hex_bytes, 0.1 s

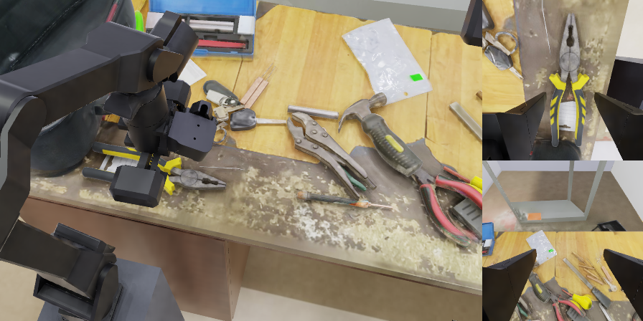R 329 430 408, 18 64 75, 97 0 -23, 86. L -120 672 361, 0 100 0, -19 0 -98, 63. Camera 717, 0 88 48, 100 0 0

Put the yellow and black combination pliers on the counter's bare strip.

8008008008008008000007F980484C8008008004C5
